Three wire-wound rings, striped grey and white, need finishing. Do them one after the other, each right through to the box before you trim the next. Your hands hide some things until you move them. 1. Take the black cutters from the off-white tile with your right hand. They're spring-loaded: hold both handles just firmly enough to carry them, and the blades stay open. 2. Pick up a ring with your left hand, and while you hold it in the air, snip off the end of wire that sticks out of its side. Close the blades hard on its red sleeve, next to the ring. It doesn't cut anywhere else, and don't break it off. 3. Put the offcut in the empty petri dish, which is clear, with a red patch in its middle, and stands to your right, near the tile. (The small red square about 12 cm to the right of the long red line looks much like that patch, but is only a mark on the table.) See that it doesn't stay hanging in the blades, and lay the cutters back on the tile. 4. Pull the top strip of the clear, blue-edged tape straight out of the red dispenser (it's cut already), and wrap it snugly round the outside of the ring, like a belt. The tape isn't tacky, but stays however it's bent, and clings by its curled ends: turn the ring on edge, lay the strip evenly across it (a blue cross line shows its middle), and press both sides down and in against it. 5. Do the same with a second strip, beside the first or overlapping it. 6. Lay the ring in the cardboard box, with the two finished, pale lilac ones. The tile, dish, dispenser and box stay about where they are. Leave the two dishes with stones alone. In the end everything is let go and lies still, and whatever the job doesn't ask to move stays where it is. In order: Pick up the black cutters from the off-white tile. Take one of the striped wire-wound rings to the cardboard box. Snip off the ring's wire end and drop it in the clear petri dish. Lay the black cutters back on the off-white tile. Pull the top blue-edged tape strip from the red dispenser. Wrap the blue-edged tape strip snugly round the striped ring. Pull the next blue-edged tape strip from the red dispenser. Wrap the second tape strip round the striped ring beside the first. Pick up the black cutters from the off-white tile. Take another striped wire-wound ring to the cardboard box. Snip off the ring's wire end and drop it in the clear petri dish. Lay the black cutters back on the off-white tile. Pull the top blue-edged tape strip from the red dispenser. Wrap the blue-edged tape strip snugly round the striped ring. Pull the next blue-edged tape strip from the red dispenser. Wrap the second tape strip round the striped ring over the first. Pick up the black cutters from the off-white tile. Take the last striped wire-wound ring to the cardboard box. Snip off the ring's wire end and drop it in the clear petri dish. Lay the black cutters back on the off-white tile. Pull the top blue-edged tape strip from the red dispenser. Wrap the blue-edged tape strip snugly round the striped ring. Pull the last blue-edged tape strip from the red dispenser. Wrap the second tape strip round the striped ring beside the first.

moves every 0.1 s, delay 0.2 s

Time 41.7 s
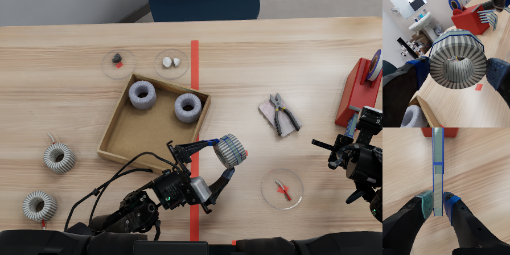C567 R579696317521586547592499461010e581625244 L513680311584500554546554430062e438648252

R483490463500497501500
R484478463500495501500
R485465481500489499500e511471482
R481459496499484500500e510473492
R476464510501481500500
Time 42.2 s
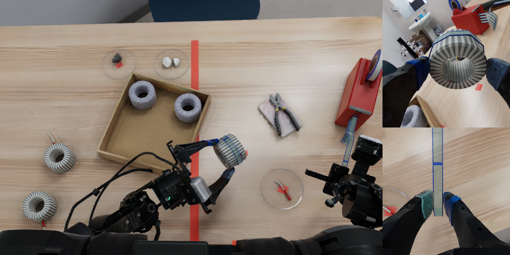C567 R571690300517587547594500467010e583619234 L513680311584500554546554430062e438648252

R471474513501480499500
R468482513499481500500
R467479519501480500500e501505516
R468477521503480500500e499510514
R467478520503481501500
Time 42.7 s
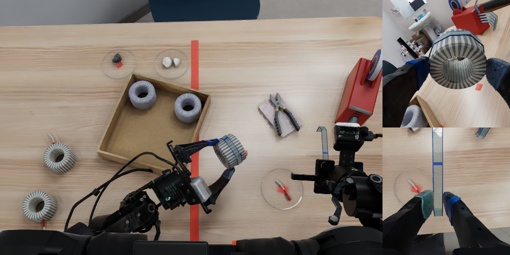C567 R558678304502588547600499499010e586613238 L513680311584500554546554430062e438648252

R467478519502481501500
R467478520502481501500
R467478520502481500500
R469479518503483500500
R479484514503489501500
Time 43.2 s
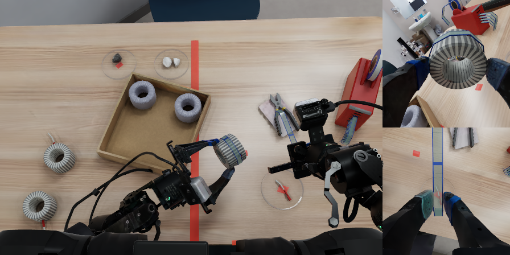C567 R542670310486589543595500532010e585619245 L513680311584500554546554430062e438648252

R482491506502491501500
R482495501501492500500
R481496500502492500500
R483495501502493500500
R487496501502494500500
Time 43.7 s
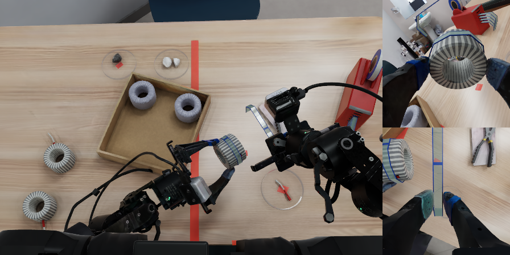C567 R532667311478589541588500547010e582624251 L513680311584500554546554430062e438648252

R490496502502496501500
R493497501502497500500
R493497500502497500500
R493498500502497500500
R493498500502498500500
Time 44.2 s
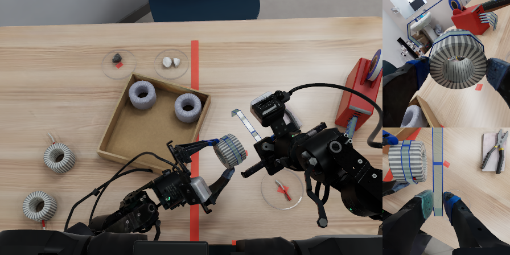C567 R528668310475589539585500553010e580626252 L513680311584500554546554430062e438648252

R494498500
R496497502
R499497503
R500497503
R500497504
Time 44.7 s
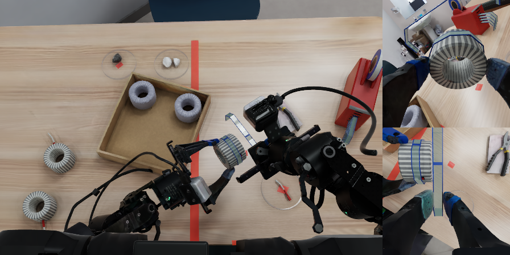C567 R526668309474589539584500555010e580627252 L513680311584500554546554430062e438648252

R500497504
R500497503
R500498502
hold
hold
hold
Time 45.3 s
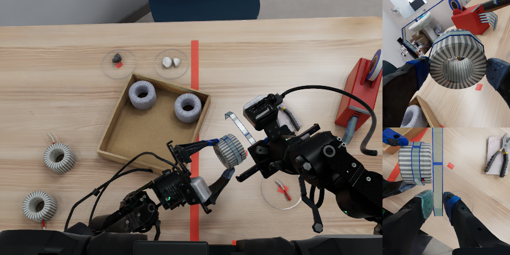C567 R526668309474588540584500555010e579628253 L513680311584500554546554430062e438648252

hold
R493503497499500500500
R485507494498500499500
R480512492
R482514492498500500500
R490513495
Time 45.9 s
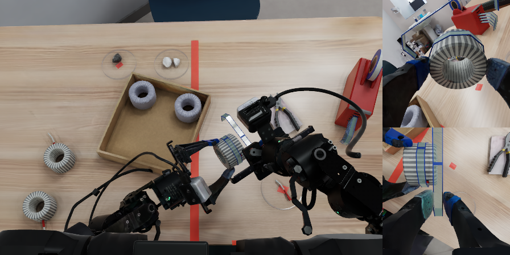C567 R521670308476589539584499555010e577630254 L513680311584500554546554430062e438648252

R496512497
R501507499499500499518
R500504497499500500518e503497502
R500502497499500500512e503496503
hold
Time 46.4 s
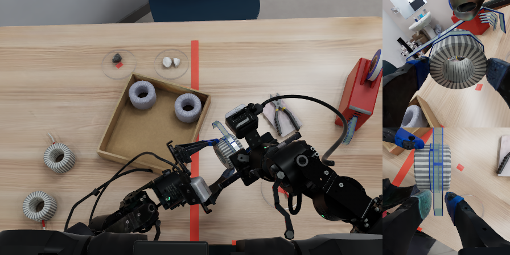C567 R519674307476589538584499554026e575632255 L513681311584500555546554430062e438648252

R499488500501498502511
R498477498501496503511
R496480497505491506512 L499500498500501500490
R494491495507487509507 L499500497500503500490
R495501489505486510510 L498499494500508500490
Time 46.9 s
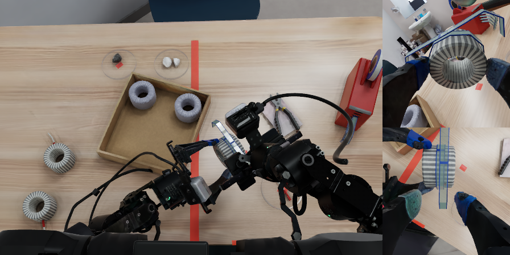C567 R517667307469586540580501560040e578629254 L513681311584500555546554430062e437648252

R495504486503485510506 L496499491501511500490
R495503487504486510509 L494499490501513501490
R496503488504487509506 L494501488500516501490
R495504487503486509509 L493501487501518501490
R495504488504486509506 L492501487501518501490
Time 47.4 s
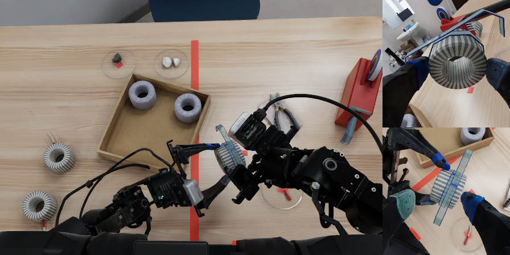C567 R513665304444573539561505579054e584621249 L512679306593498537532553422062e435646255

R496504488504486509509 L492501486501519502490
R497504488504486509507 L492501486501519502490
R499505492501492505500 L494501493501511501490
R499505492500493505506 L495501494500509501490
R496503490502491507506 L495501491500511501490
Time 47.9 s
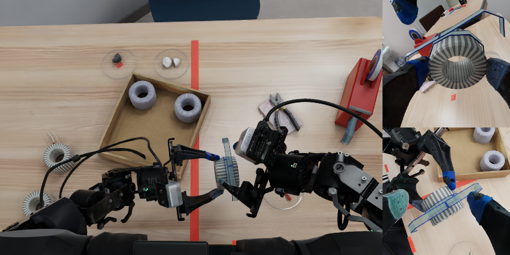C567 R510664300426560530540504591066e585618247 L510679300600498509508554417062e432644262

R497504491502492506500 L495501492500511501490
R497504490501492506506 L495502494500509501490
R496503490501490508506 L496501494500509501490
R496503491501491507500 L497501495500508501490
R497503493502493506500e500501506 L498500496501506500490
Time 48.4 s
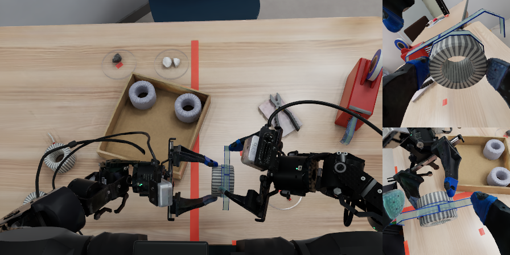C567 R507663297415548521524501597077e585619247 L508679295600499492494554416062e432643266

R497501495502493505500e500499509 L498500496500505500490
R499501497501495502500 L498501498
R501501500
hold
hold
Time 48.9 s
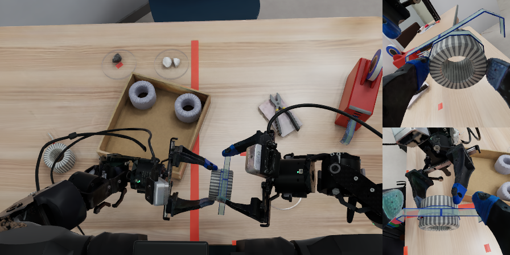C567 R506664295410542514515500599077e584620249 L508679294599499486488554417062e433642268

hold
hold
hold
R502507502494500501500
R504514505488499502500
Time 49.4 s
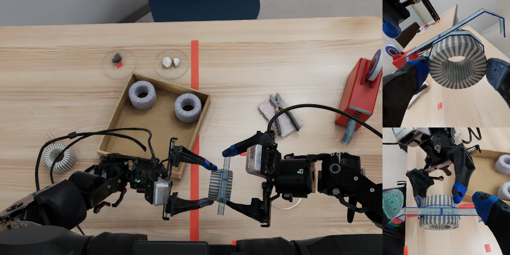C567 R506664295410542513515500599077e584620249 L507679294599499485488554417062e433642268

R503516504492500501500
R501515501
R499514497
R499515496e499501507
R500518496e499499509
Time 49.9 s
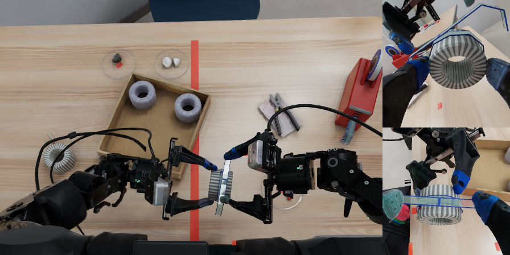C567 R507670295409541508513509599077e583623252 L507680294599500485487554417062e433642268

R501519495 L501498501
R502514499499500498516 L500498501
R502509500499500499516 L500497501
R501508500500500499496 L500498501
R500508499500500499490e500497508 L500500500
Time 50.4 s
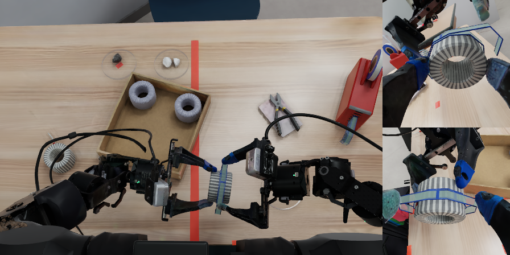C567 R507676294409541508514510598092e582624254 L507680294599500485487553416062e433642268

R499509499500500500480e500497510
R501510499500500499486
R502508500500500499492
R501509499500500498507
R502511499500500498508
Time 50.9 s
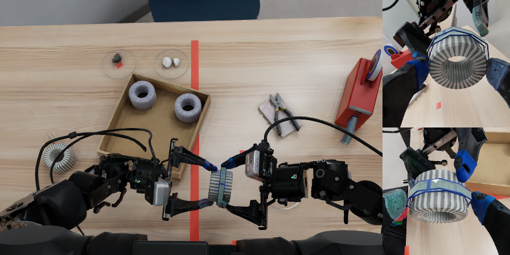C567 R506678294409539509514510598070e581624256 L507680294599500485487554417062e433642268

R501509500499500499505
R500506500499500500484
R499504500500500500483
R499502500500501500490
R499501500500500500494
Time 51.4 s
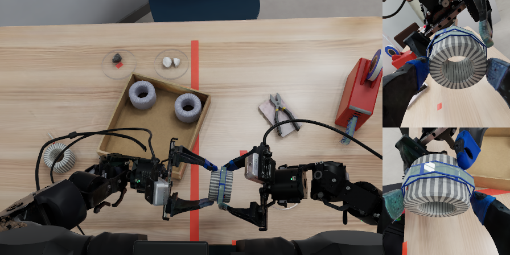C567 R507682294409542508514511598067e580625257 L508679294599499485487554417062e433642268

R499500500500500500494
R499501500500500500494
R499500500500501500514
R499500500500501500514
R500500499500500500509
R500499498
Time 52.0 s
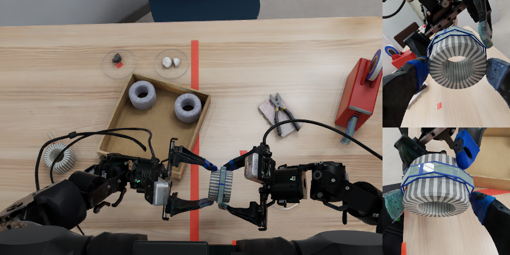C567 R507682294410542509514510598079e580625257 L507679294599500485487554417062e433642268

R503494499
R506490499
R513484499
R516479500
R519481505500504499500 L496501503497496503490
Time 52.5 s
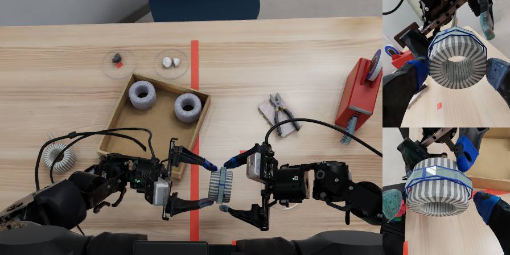C567 R509679294409541508514511598080e582623256 L507679294599500485487554417062e432642268

R519486511500507498500 L492501506493492506490
R517495514500508497500 L488501508490489507490
R514502515500509497500 L487501509489488508490
R513506516500509497500 L487500509488487508490
R514507517499510497500 L487500508488487508490
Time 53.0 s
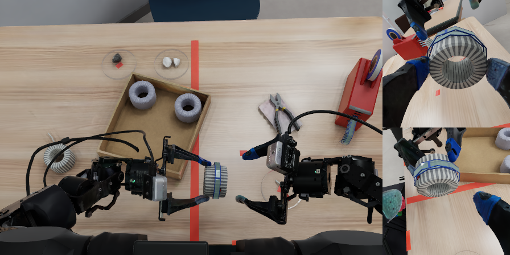C567 R516673298411543517524511596080e586616254 L504680298600509498495542409062e428640264

R514508517499510497500 L488500507488487509490
R513507516499510497500 L488500508488487509490
R513508515499510497500 L487499508489488508490
R512508514499509497500 L487500508489488508490
R513509514499509497500 L487500508488487509490
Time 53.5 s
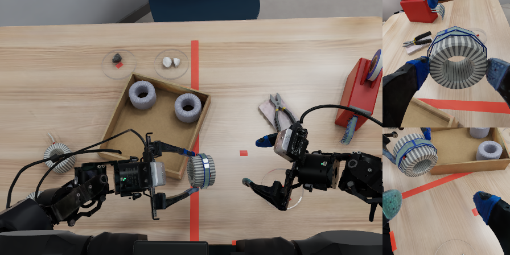C567 R523676307418547531540510591080e586616254 L497682303594527518512523403062e420637257

R512508514498510498500 L488500508488487508490e489489496
R512508515498510498500 L487500507488488508490e489489499
R512508514499510497500 L487501508489488509490
R512508514499510497500 L487499510490488509490
R512508514498510498500 L487499510489487509490
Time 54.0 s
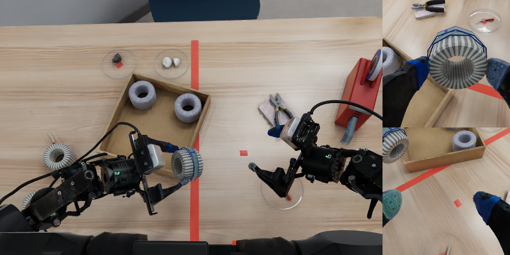C567 R528679315426551543555509583080e585618254 L490683307582547531533505406062e416633255

R512509513498509498500 L487500509488487509490
R512508514499509497500 L487499509489488509490
R512507515499510497500 L487499510489488509490
R512507516499510498500 L487498512490487509490
R512507516499510498500 L487498512490487509490
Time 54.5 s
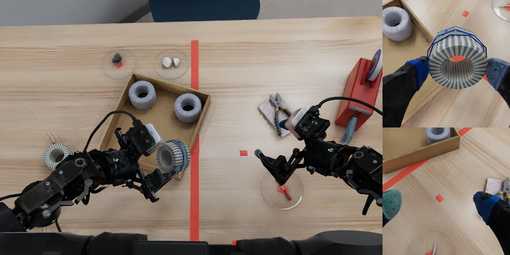C567 R534683322436555554568508573080e584619255 L483684311565567536554493416062e415631255

R513507516499510497500 L488498511489487508490
R512505517500509497500 L489498512490487508490
R513504518500509498500 L489498513490487508490
R513503520500510498500 L489498512489488508490
R513504520500510497500 L488498513489487508490
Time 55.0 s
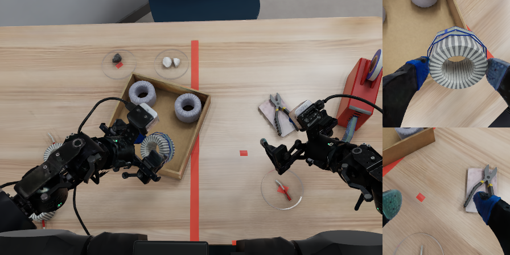C567 R540687328447559561579508561080e582622256 L475685316544584533574488433062e417632260

R512503519501510498500 L486499513489486509490
R512503519501510498500 L487499512489487509490
R513504518500510498500 L487500512489487509490
R511504518500510498500 L487500511488487509490
R510507516500510497500 L487500511488487509490
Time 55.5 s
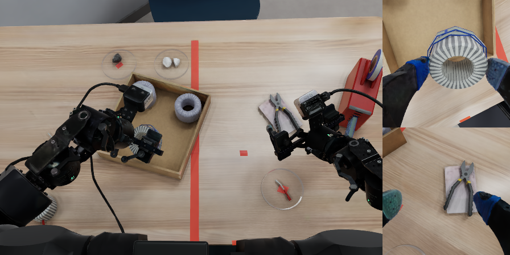C567 R546690336460561568588505547080e580626258 L468685321523595523589490455062e422634268

R509510515500510497500 L486500512489486509490
R507513511500509498500 L487501511490487509490
R505514507500507499500 L489502509491490508490e506487523
R503513504500506499500 L492501507493492506490e503485520
R502508503500504499500 L493500506496495504490
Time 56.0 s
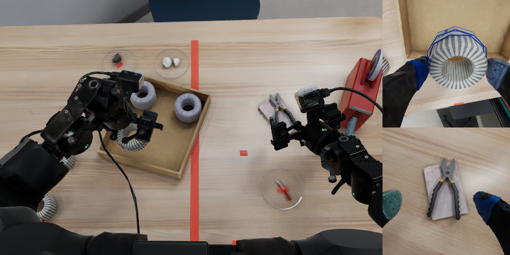C567 R549696341473564572594502533080e576630261 L462686324505600506597496476062e427633277

R501505502500503499500 L496503505498497502490
R502504501 L500506501
R501504501 L500507500499499501490e500495505
R501505500500502499500 L499507500e499493506
R501505500 L497507501499499502490
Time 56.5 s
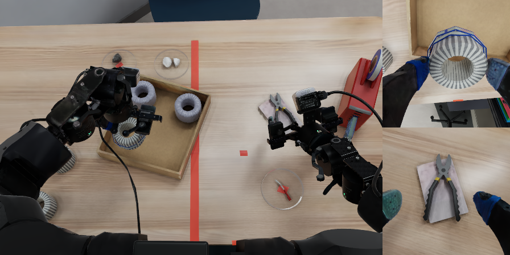C567 R550699342478564574596501528080e573632262 L461688326502600502598499481062e429630282

R500506500 L494506503499498502490
R501504500 L497504502
R500502499
hold
hold
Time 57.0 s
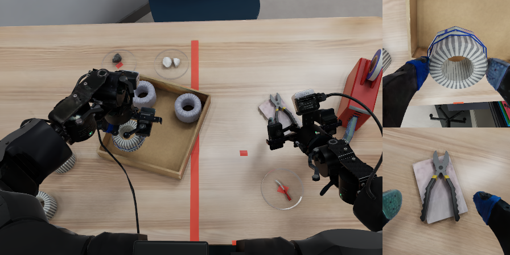C567 R550701342480564574597500526080e572633262 L460691326499600501599501483062e430629283

L501512502
L501525503
L500534501
L499537499
L498527499
L498518499
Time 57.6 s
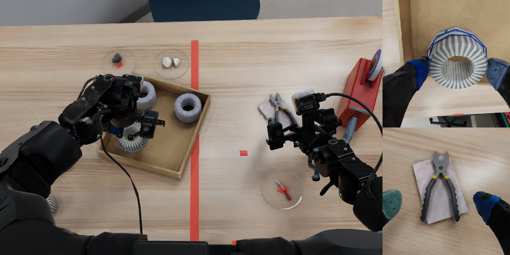C567 R550701342480564574596500526080e572633262 L461702328500600502598500482062e433632284

L498509499499499501514
L499503499499499501513
L499500499500500500509
hold
L499489499
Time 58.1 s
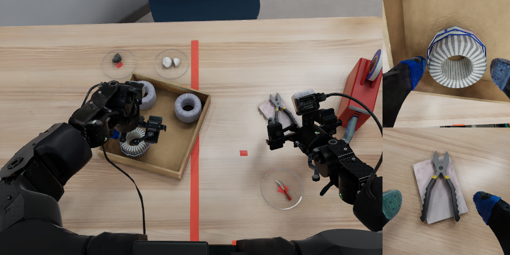C567 R550701342480564574596500526080e572633262 L460706328500600501599500483073e436633284

L499477498
L484470496
L471467496
L461480494500498501505
L462492493500498501505
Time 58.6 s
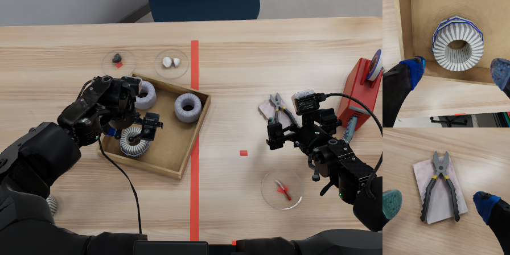C567 R550701342480564574596500526080e572633262 L455696327500600501599500483073e430630282

L463499491e479488488
L462502489e480488487
L460502490
L462500492500499500500
L463502490500498500506
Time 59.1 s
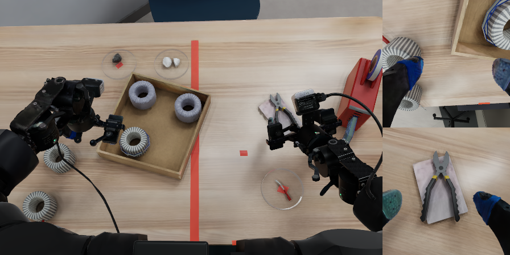C567 R550701342480564574596500526080e572633262 L437694324500600501599501483077e419625276

L466502491500497501506
L473502492
L479501494
L482501495
L487501496
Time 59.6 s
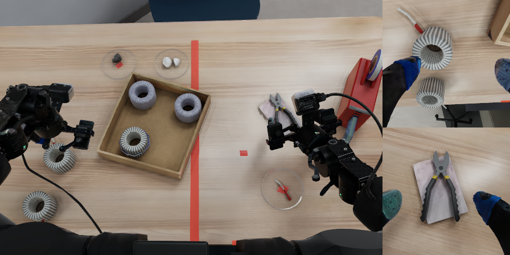C567 R550701342480564574596500526080e572633262 L424694321499600501599501485083e414622272

L490503497
L492505497
L492506496
L493506496
L493506496
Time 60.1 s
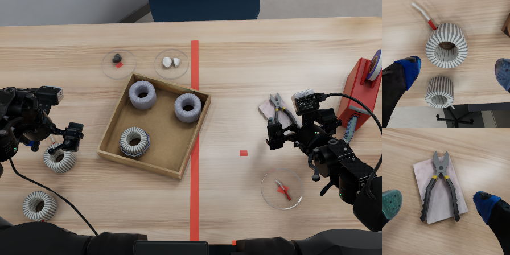C567 R550701342480564574596500526080e572633262 L419696320499600501599501486083e413621271

L492506497
L494504497
L498502497
L500501498e502505498
L499501498e502505498
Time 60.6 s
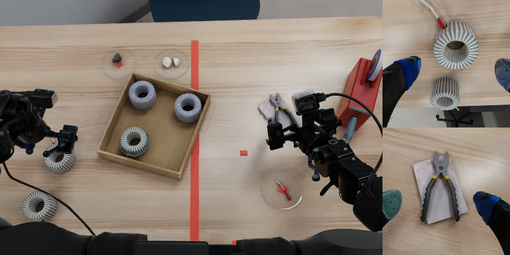C567 R550701342480564574596500526080e572633262 L416697320499600501599501486083e413622271

L501501498
L501502497
hold
hold
hold
